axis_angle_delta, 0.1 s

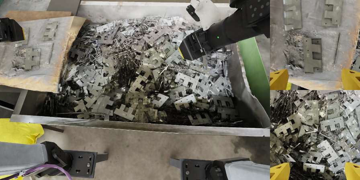R 355 -151 306, 40 28 -87, 57 -82 0, 65. L 348 417 321, 46 11 -88, 21 -98 -2, 64. Camera 53 -3 661, 38 5 -92, 7 -100 -3

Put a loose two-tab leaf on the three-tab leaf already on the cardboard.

right rotation: -0.27 -0.94 -0.23 0.1; gripper: 6.6
left position: -1.6 -1.8 3.2; rotation: -0.53 0.19 0.82 3.7; gripper: 6.5
